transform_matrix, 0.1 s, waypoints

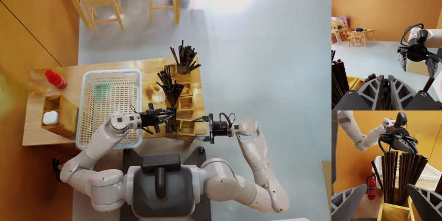R 240 -169 245, 10 98 -18, 99 -8 15, 70. L 315 -61 296, 17 -95 -24, -98 -17 0, 8. Camera 6 -20 1210, 34 -2 -94, -9 -100 -1
right matrix: -0.129 0.986 0.103 0.240 0.190 -0.078 0.979 -0.169 0.973 0.146 -0.178 0.245; gripper: 0.070
left matrix: 0.038 -0.985 0.169 0.315 -0.242 -0.173 -0.955 -0.061 0.970 -0.004 -0.245 0.296; gripper: 0.008

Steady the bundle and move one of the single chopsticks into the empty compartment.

right matrix: -0.131 0.986 0.108 0.239 0.189 -0.082 0.979 -0.155 0.973 0.148 -0.175 0.247; gripper: 0.036
left matrix: 0.049 -0.985 0.166 0.315 -0.252 -0.173 -0.952 -0.060 0.966 0.005 -0.257 0.291; gripper: 0.007
